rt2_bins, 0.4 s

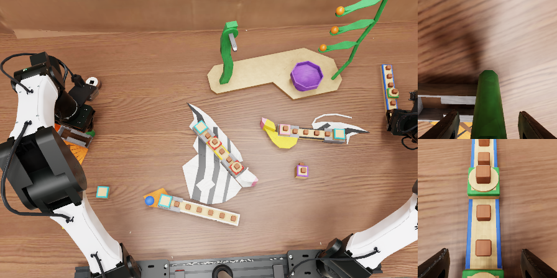R 400 -541 40, 70 -11 -70, -15 -99 1, 56. L 405 388 72, -1 0 -100, -38 -93 0, 47. Camera 44 46 888, 34 -2 -94, -6 -100 0

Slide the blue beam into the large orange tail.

0 129 127 121 128 128 128 106 129 128 120 128 128 128 130
